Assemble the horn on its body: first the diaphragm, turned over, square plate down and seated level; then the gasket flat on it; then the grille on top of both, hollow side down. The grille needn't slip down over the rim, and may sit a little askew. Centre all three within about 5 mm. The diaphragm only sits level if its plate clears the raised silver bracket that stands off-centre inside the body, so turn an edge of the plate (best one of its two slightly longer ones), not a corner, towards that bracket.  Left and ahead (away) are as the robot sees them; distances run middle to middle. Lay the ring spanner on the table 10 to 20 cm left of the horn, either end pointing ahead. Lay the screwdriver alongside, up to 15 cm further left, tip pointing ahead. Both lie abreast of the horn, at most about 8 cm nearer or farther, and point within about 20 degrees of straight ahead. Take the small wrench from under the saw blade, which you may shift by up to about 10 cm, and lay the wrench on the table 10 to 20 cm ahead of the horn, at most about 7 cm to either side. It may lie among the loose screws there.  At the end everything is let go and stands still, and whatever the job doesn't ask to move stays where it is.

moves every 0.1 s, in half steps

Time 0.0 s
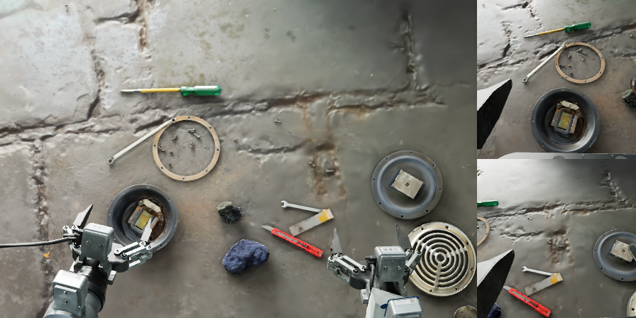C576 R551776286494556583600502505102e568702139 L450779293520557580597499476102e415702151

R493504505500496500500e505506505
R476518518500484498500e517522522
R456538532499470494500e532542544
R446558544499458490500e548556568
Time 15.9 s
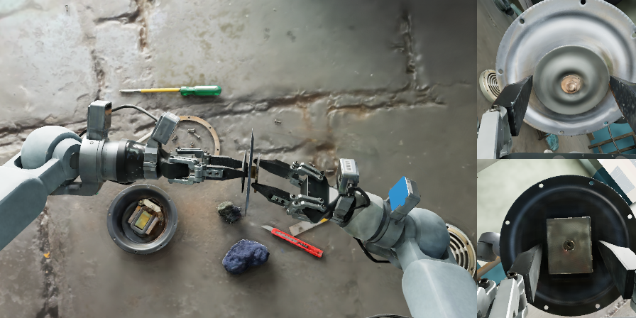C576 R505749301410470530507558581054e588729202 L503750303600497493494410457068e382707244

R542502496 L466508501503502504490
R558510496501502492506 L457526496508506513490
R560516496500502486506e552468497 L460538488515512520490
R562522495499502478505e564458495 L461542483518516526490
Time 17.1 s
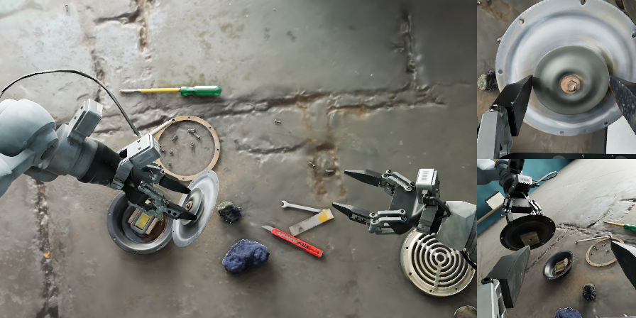C576 R540765298408517535538548579077e615706197 L481776293580553472516436425068e373692249

R562528495500502470500 L466544476520518527490
R562528493500502470510 L466544476520518527490
R562528493500502470509 L468544474518518528490
R562528493500502470506 L466544476518518528490
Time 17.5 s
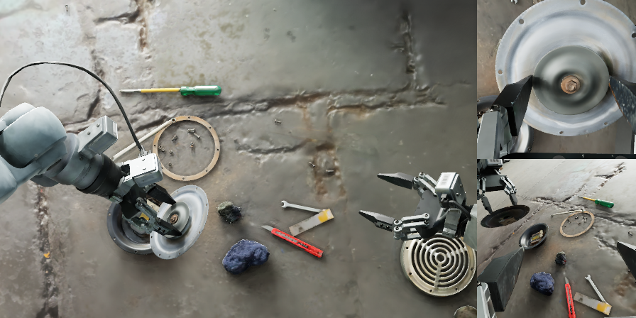C576 R553772297415537536550538578086e621697195 L473786288563572472518451414068e372689250

R562528495500502470500 L466544476520518525490e493480509
R536514497499500482500 L466544476520518525490e495480509
R510500499 L464546475520518527490
L466544475520518527490
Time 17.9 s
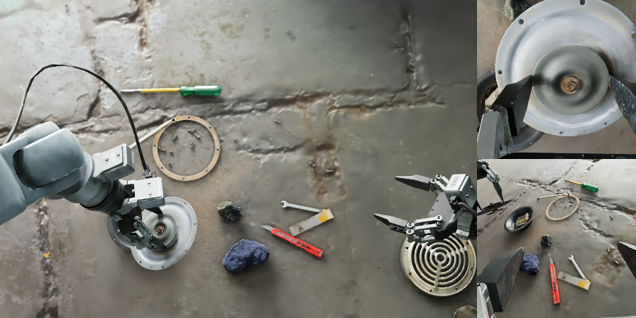C576 R559774297419546536553533578086e624692194 L466796284544587477514468406068e371686251

L466544473518518528490
L468544474518518528490
L470544474520520525490
L474542473518518524490
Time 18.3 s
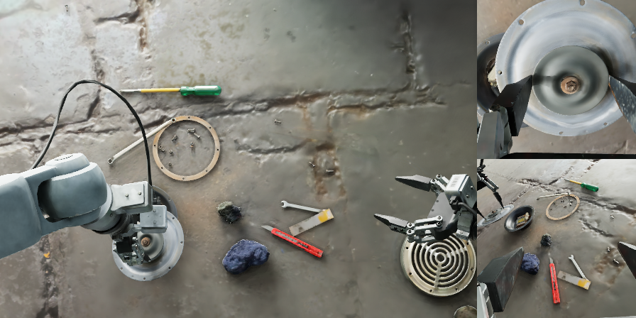C576 R559774297419546536553533578086e624692194 L459806280524596486507484402068e373686254

L476536475513514520490e533432604
L466530489513516522490e541434603
L471516494508510515490
L481512493505506509490
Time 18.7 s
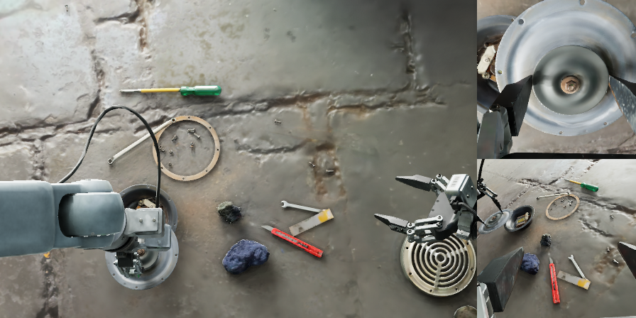C576 R559774297419546536553533578086e624692194 L455811277512599492501492400068e379677270

L483514494507506509490
L487516492507508509490
L487514494505506507490
L487512494505504507490
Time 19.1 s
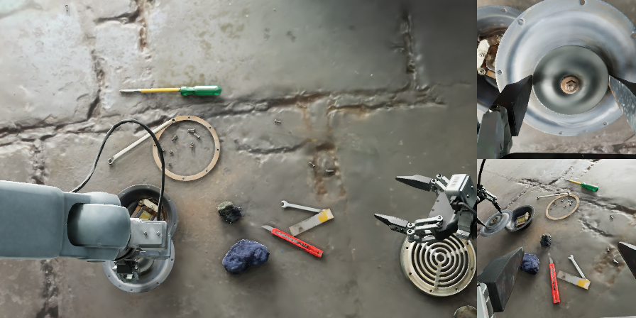C576 R559774297419546536553533578086e624692194 L453814276506600496498496400068e384675276

L487510496505504507490e533486536
L489510495505506507490e533488536
L490508499505504505490
L493504497
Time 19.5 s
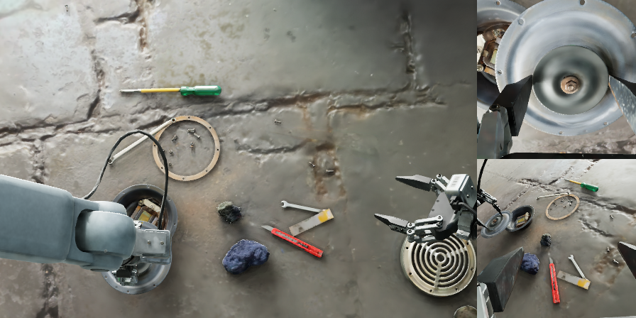C576 R559774297419546536553533578086e624692194 L452815275503600499495499400068e389673281

L496502499e507496509
L496502499e507496509
L496500503
L496500503
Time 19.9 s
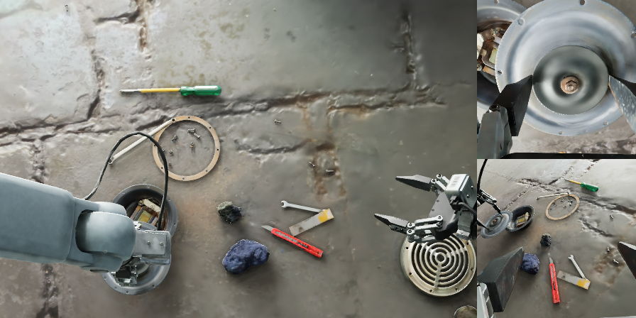C576 R559774297419546536553533578086e624692194 L452816275502600499495499400068e390673282

hold
hold
hold
hold
hold
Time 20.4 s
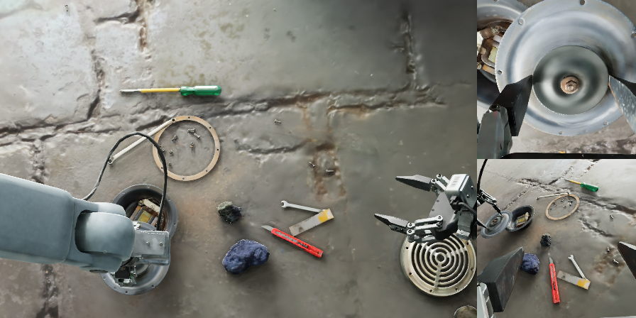C576 R559774297419546536553533578086e624692194 L451816275502600499495499400068e390672283

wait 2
L504500530
L506502560
L506502582502502500490e542470539
L506502582e546466542
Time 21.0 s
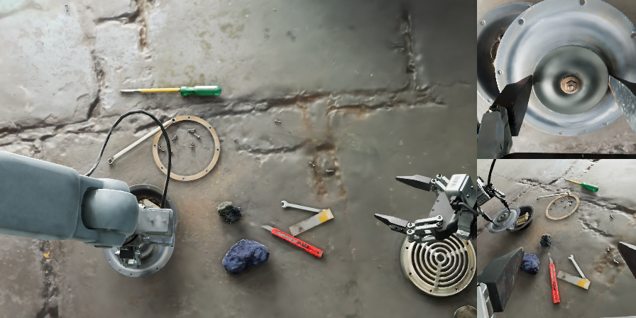C576 R559774297419546536553533578086e624692194 L453816285503600498495498400068e395669287

L498506571
L496512559
L497522535
L499530520e537504519
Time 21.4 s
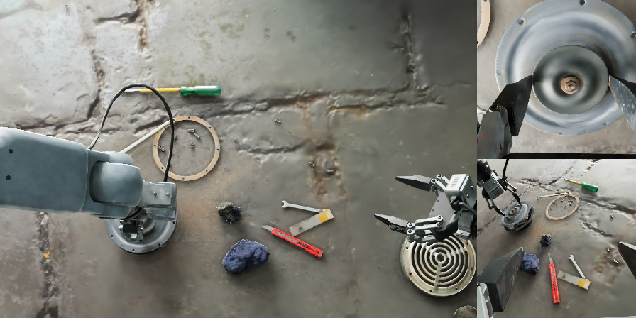C576 R559774297419546536553533578086e624692194 L454819295503600499495499400068e400668291

L498528502e537502521
L494522503
L493516505
L498514500
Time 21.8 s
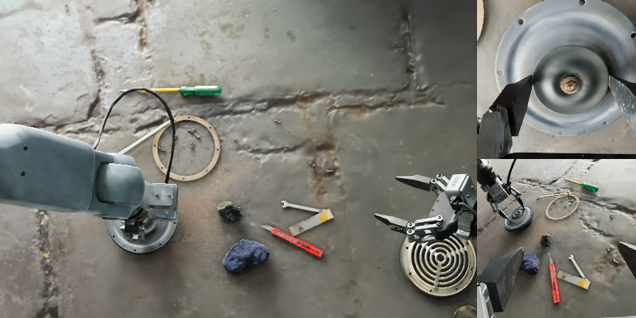C576 R559774297419546536553533578086e624692194 L453823295503600499494499400068e405669293

L498512498e524498513
L500510500e528494514
L497504505500502502514
L497504505
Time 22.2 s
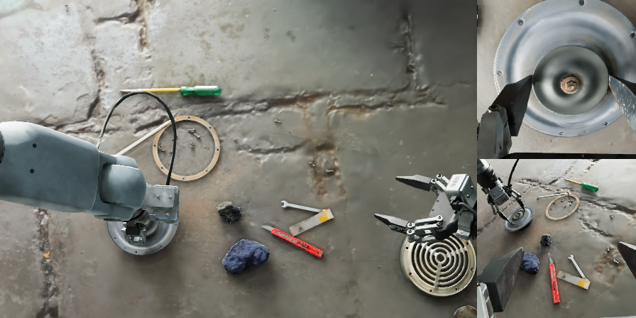C576 R559774297419546536553533578086e624692194 L454824295503600498494498400073e409669295

L497502505
L498502500500500500494
L498502500500500500491
L498502500500500500493
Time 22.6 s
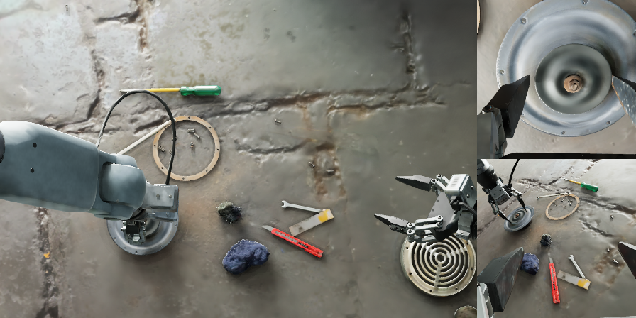C576 R559774297419546536553533578086e624692194 L454824295503600498494499400073e409669295

hold
hold
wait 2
L498496500500500500507
L500494500500500500507
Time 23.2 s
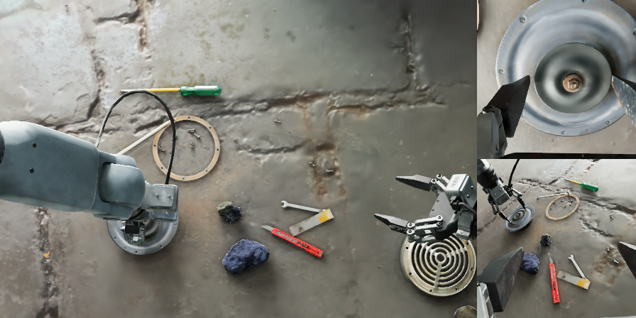C576 R559774297419546536553533578086e624692194 L453824295503600498494499400075e409668295

L500486500500500500505
L500480498e509474509
L500464500e508460511
L502452500
